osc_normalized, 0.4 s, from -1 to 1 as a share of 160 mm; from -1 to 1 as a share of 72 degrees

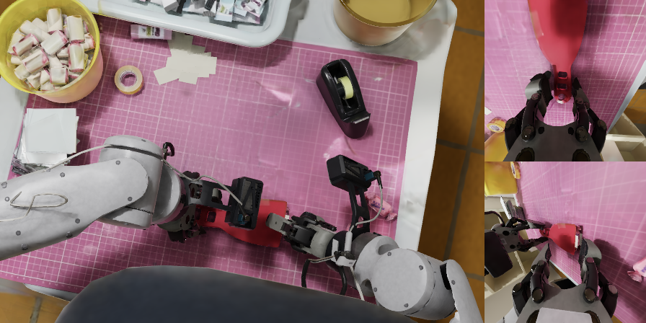R 294 -32 45, 22 69 -68, 4 -71 -71, 55. L 281 95 22, 3 -31 -95, -100 -7 0, 36. Camera 190 8 1052, 18 4 -98, 23 -97 0

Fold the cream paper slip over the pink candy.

[0.003, -0.036, 0.039, 0.000, 0.000, 0.000, 0.07, 0.005, -0.001, 0.010, -0.002, -0.001, 0.001, 1.00]
